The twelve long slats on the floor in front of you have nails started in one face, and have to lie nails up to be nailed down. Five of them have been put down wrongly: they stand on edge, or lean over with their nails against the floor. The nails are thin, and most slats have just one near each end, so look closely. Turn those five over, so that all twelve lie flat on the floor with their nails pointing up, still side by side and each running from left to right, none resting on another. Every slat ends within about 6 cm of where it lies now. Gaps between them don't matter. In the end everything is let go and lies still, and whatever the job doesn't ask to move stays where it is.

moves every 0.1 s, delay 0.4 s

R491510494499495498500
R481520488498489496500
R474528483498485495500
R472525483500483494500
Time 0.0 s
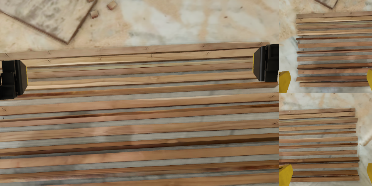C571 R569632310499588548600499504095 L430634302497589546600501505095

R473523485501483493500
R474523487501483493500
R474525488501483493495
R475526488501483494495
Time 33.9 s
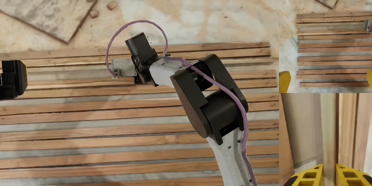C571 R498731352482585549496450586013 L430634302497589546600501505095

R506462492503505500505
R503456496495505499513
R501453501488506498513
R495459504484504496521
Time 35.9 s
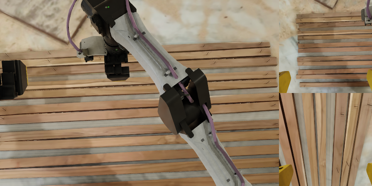C571 R484699341498600503492497600093 L430634302497589546600501505095

R506501499499503498500
R506501500499503498500
R506500501499503499500
R505499501500503499500
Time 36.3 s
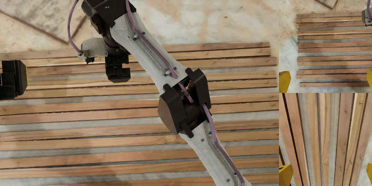C571 R484699340499600501492499600094 L430634302497589546600501505095

R504500501
R504500501
R503497503
R502495504
R502494504
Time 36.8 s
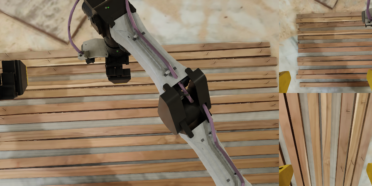C571 R485700339500600500492500600094 L430634302497589546600501505095

R503494504
R503495504
R503495504
R502493505502502500500
R502491505502502500500
R502491505502502500500
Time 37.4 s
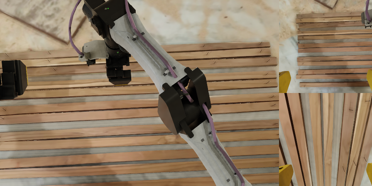C571 R485701338501600499492501600094 L430634302497589546600501505095

R504496502
R506501500
R506502501
R506502501
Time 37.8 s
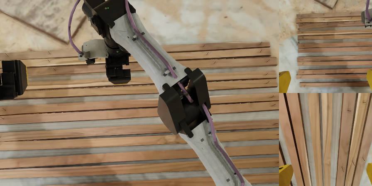C571 R485700339500600500492500600094 L430634302497589546600501505095

R505502501
R505502501
R505502501
R505501501
R504499502
R504499502
R504499502
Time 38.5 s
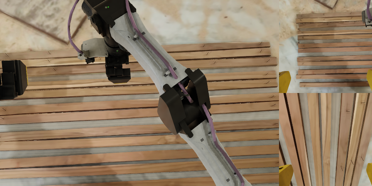C571 R485699339500600500492500600094 L430634302497589546600501505095

R505499502
R505499502
R505499502
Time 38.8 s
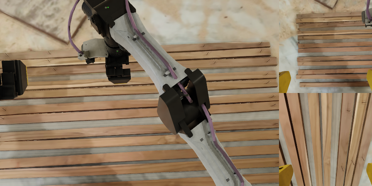C571 R485700339500600500492500600094 L430634302497589546600501505095

done
